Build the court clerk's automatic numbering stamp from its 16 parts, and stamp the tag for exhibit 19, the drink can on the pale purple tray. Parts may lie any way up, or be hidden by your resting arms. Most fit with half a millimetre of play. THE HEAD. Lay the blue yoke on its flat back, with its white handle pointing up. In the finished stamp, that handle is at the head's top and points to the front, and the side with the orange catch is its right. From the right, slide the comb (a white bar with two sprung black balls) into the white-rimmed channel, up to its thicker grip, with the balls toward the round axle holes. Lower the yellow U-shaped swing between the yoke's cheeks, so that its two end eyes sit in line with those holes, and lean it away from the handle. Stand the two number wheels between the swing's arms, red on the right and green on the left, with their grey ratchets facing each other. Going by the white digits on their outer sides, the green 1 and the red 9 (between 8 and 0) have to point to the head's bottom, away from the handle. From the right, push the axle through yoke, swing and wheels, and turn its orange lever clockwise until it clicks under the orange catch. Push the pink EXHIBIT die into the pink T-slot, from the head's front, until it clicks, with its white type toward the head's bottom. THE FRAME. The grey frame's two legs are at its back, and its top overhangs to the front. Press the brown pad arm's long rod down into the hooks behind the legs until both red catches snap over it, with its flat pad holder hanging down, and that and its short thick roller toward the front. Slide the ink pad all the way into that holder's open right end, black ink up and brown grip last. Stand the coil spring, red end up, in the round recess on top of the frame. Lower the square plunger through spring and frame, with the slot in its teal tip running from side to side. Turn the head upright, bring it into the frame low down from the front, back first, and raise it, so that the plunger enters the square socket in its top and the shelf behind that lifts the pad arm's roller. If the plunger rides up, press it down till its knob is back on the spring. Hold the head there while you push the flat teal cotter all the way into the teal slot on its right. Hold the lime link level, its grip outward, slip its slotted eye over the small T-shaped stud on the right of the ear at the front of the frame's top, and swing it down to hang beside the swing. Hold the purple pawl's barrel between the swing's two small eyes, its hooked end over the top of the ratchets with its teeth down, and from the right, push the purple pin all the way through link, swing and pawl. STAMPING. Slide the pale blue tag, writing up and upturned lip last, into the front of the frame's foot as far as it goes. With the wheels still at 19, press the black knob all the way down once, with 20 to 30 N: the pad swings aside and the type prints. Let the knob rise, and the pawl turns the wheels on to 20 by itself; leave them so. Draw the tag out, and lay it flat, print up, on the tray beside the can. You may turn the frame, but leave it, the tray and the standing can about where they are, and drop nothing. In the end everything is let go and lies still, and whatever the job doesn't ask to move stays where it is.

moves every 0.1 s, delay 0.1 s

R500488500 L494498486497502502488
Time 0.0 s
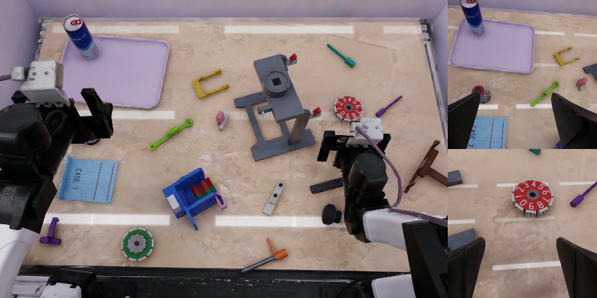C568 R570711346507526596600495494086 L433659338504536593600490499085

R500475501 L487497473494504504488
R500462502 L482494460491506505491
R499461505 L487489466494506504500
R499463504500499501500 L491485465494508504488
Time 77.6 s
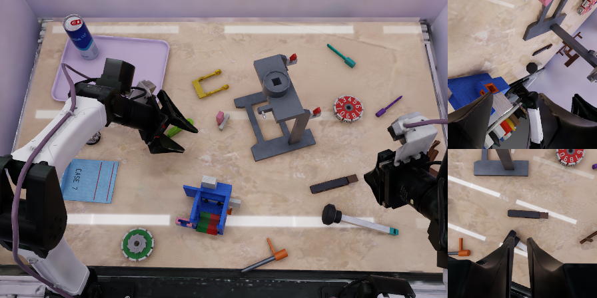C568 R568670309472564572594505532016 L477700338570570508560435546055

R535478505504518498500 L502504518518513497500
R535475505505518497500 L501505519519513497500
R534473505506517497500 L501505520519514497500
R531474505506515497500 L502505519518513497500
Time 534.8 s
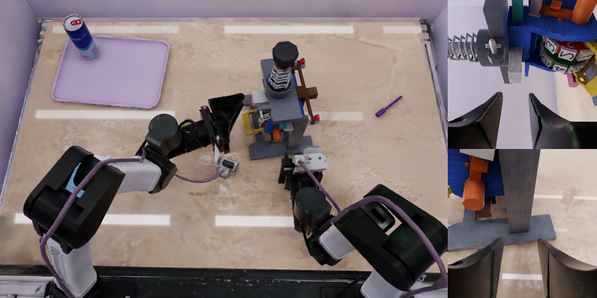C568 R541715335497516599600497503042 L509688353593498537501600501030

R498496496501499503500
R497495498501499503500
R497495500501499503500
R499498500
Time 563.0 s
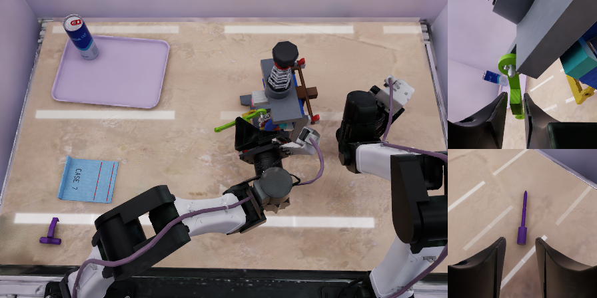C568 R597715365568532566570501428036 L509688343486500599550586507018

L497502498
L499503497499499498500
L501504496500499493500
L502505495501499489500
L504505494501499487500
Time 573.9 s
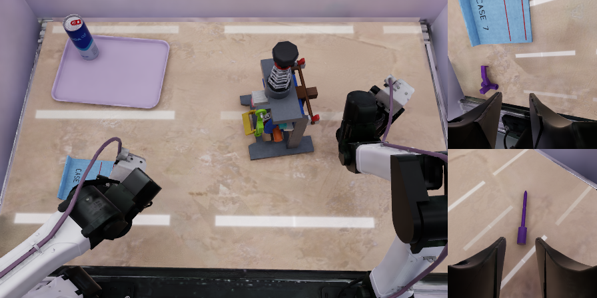C568 R597715365568532566570501428036 L430703294464584541587546481032

L470509478483501489500
L470508477485502487505
L471508477485504484505
L476508480487504485500
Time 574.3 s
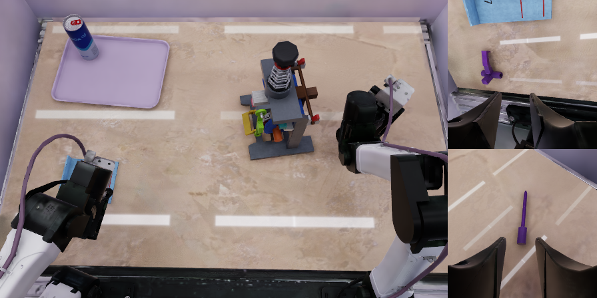C568 R597715365568532566570501428036 L418704288473592529593532485036

L474504484489504483500
L475502488492507480500
L479501492494506481500
L478499496498506483500
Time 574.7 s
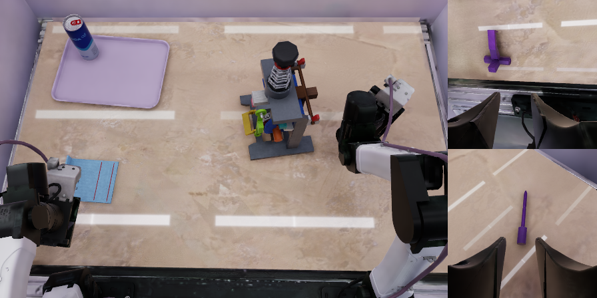C568 R597715365568532566570501428036 L405706281485597518598516494036

L482497503503508486500
L479496503504504487500
L479496503504503490500
L486496506504505492500
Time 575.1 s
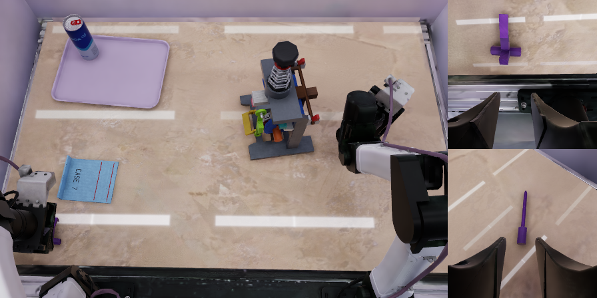C568 R597715365568532566570501428036 L399707279496599517600504495036

L492500509504505494500
L496503511504505496500
L498504512504503498500
L497506512504502498500
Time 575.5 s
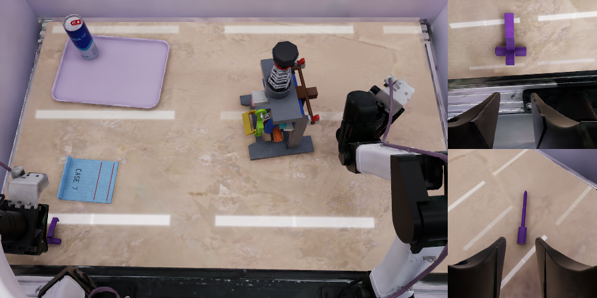C568 R597715365568532566570501428036 L397708279500598518600502491036

L499509510503501498500
L500512508502501497500
L501513507501501497500
L501510507501501497500
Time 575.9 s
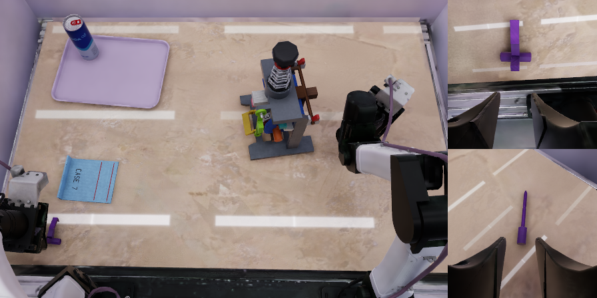C568 R597715365568532566570501428036 L396710280499598519600503491036

L502507507501501497500
L502504506501500497500
L503504505501500497500
L503504504501500496500
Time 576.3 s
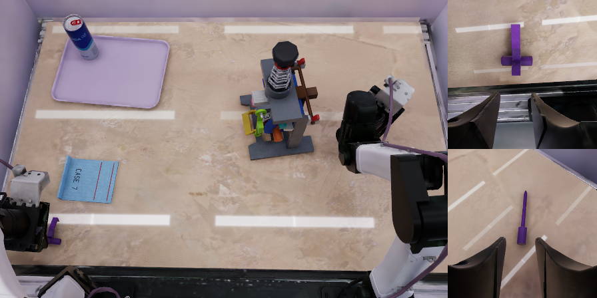C568 R597715365568532566570501428036 L396711281498598520599504490036

L503504503501500496500
L503504503501500496500
L502502502
L501501502
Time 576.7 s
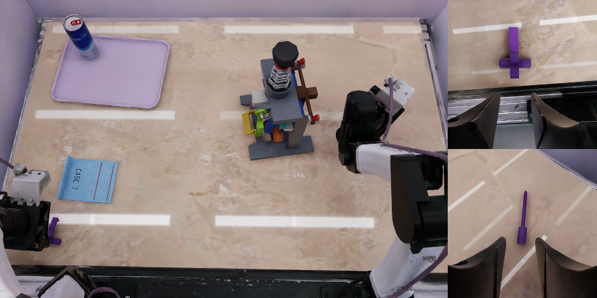C568 R597715365568532566570501428036 L397712282501598520599501490036

hold
hold
hold
hold
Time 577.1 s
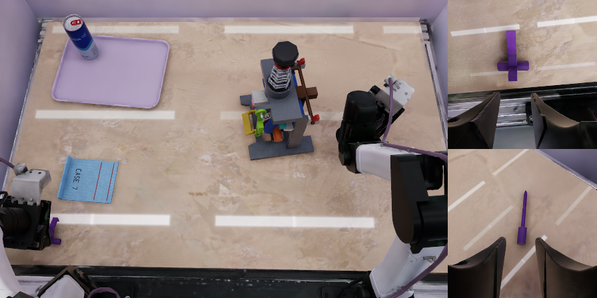C568 R597715365568532566570501428036 L397712282502598521599500490036

hold
R501502504501499500500 L498504502500500501500
R503504507502499499500 L497509504500499502500
R504508508 L497513505
R505513509 L497515505
R505513508 L497513505
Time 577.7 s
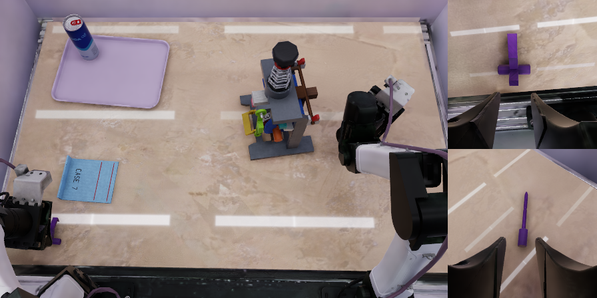C568 R598717366568531566569502428036 L397715283502598521600500490036

R505510509 L496512505
R504506509 L497509504
R503505508 L498507503
R502505507501499500500 L499506502499499501500
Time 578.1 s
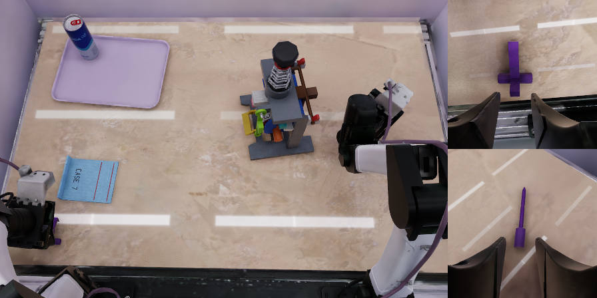C568 R599721366568531566569501428036 L396718284502598521600500490036

R502505507 L500506500
R503506506500500499500 L501507499
R502504506 L501505499
R502502507 L500503500
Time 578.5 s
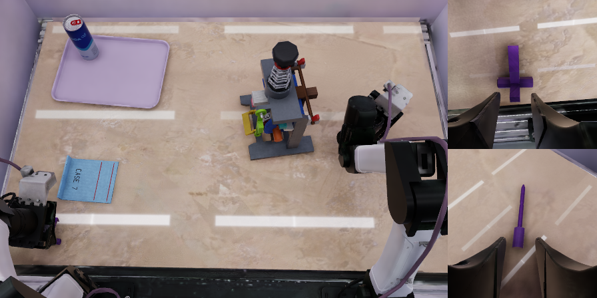C568 R600723366568532566569500428036 L396720284502598521600500490036

R501498507
R501497506
R501498506
R501498506
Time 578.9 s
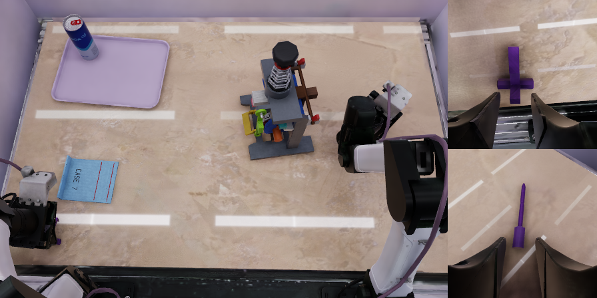C568 R600723367568532566569500428036 L396720284502598521600500490036

R501498505
R501499503 L500500498
L499500498
hold
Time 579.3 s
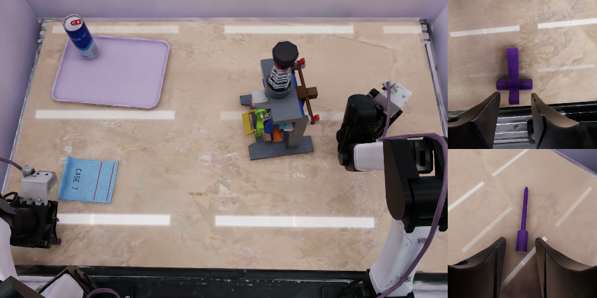C568 R600723368568531566569501428036 L396720284501598521600501491036

hold
hold
hold
R500500499500500501464 L500500500499500499464
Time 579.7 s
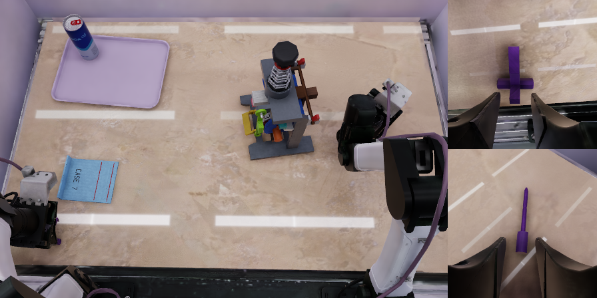C568 R600723368568530566569501428036 L396720284501598520600501491036

R500500499500500501464 L500500500499500499464
R500500500500500501477 L500500500500500499477
R500500499500500500488 L501500500500501499490
R500500499500500500488 L501500500500501499490
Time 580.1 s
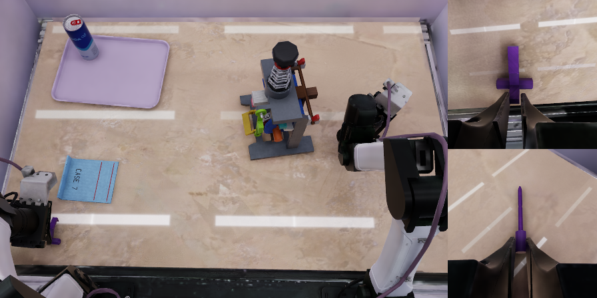C568 R600723368569530566569501428013 L396720284501598520600501491011

R500500499500500500488 L501500500500501499490
R500499499 L499495501501500500490
R500497499499500500490 L498491502
R500495497498500500490 L499487500
R500493496497500500490 L499483500501500500490
R500486496497500500490 L498477501
R500480496497500500490 L497472502502499502490
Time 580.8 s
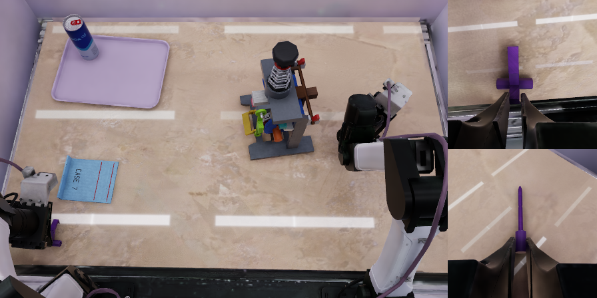C568 R600723367569532566569499428012 L397719283503598517600498492011

R500476498 L496474503503500502490
R499475502502500500490 L497478503503500502490
R499476503503500501490 L498484503
R499479503503500501490 L498485503
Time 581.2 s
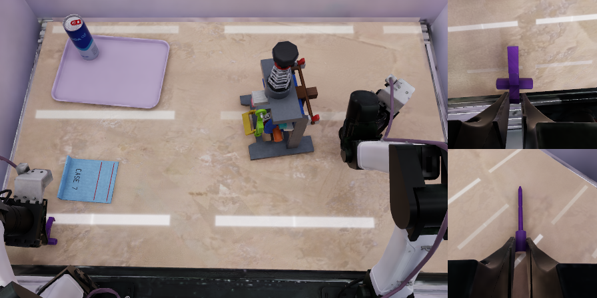C568 R600719367569533565569498428012 L397715283503598517600499492011

R499479503503500500490 L497485505503501502490
R499477504504500501490 L496485506503501503490
R499479504504500501490 L496486506504501503490
R499481503504500501490 L496488506504501503490
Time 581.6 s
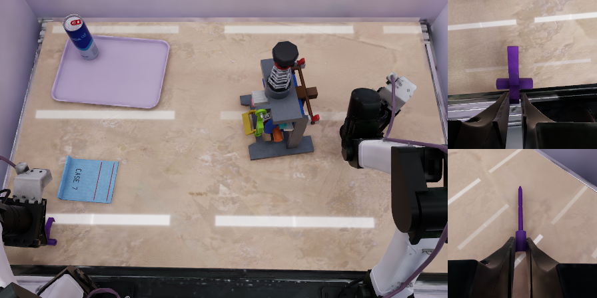C568 R600717367569533565569498428012 L397713283503598517600498492011

R499484503504500501490 L496489505504501503490
R499485503504500501490 L496489506504501503490
R499486503504500500490 L495489506504501503490
R499486503504500501490 L495489506504501503490
